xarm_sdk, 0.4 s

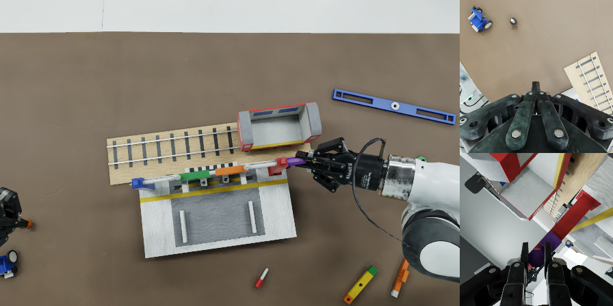R 548 -155 167, 24 90 -36, -75 -6 -66, 19. L 415 402 259, 0 0 -100, 93 -38 0, 0. Camera 454 15 873, 15 -1 -99, 0 -100 1
right.set_servo_cartesian([548.2, -155.2, 166.5, -118.6, 41.2, -34.8])
right.set_gripper_position(186)
left.set_servo_cartesian([415.5, 402.3, 259.3, -179.9, -0.1, 67.8])
left.set_gripper_position(0)

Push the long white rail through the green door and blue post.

right.set_servo_cartesian([543.2, -155.3, 166.4, -119.2, 41.0, -34.7])
right.set_gripper_position(349)
left.set_servo_cartesian([415.7, 402.3, 259.4, -179.9, 0.0, 68.0])
